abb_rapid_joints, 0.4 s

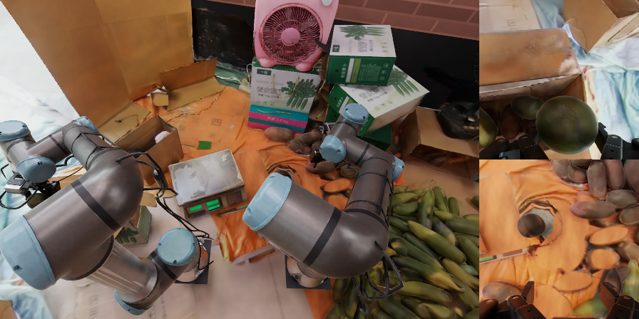R joints 56 -106 130 -114 -90 -218, 360 -299 337, 0 0 -100, 9 -100 0, 83. L joints 140 -85 110 -114 -71 47, 148 743 364, -26 21 -94, -2 97 23, 68. Camera -195 43 1211, 54 0 -84, 4 -100 2
T_ROB_R: MoveAbsJ [56.3,-105.8,130.1,-114.2,-89.5,-218.4], vmax, fine, tool0;
T_ROB_R: g_MoveTo 83.0;
T_ROB_L: MoveAbsJ [139.7,-85.1,109.6,-114.3,-70.7,46.6], vmax, fine, tool0;
T_ROB_L: g_MoveTo 68.4;

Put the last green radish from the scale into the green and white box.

T_ROB_R: g_MoveTo 83.2;
T_ROB_L: MoveAbsJ [139.9,-83.4,111.6,-118.0,-70.7,46.8], vmax, fine, tool0;
T_ROB_L: g_MoveTo 32.5;
